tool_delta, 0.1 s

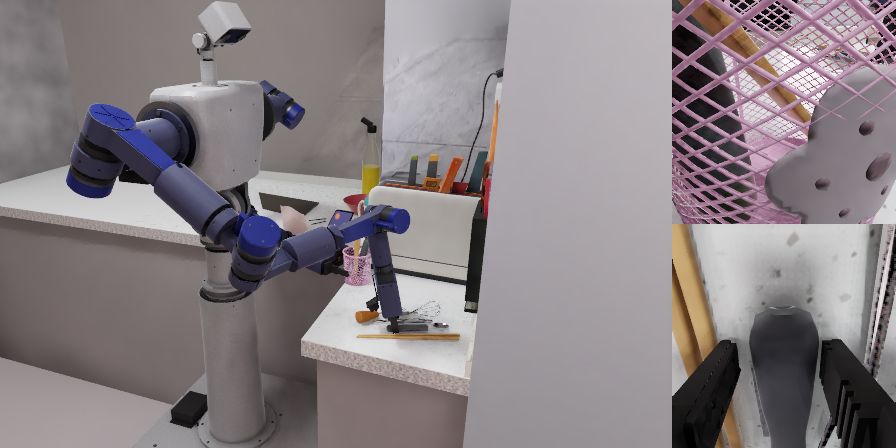R 141 652 1077, 20 98 0, 0 0 100, 31. L 53 633 1356, 76 8 -64, -64 -1 -77, 81. Camera 670, 0 34 94, 100 0 0

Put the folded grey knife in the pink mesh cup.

R500500506500500500499 L500500500500500500493
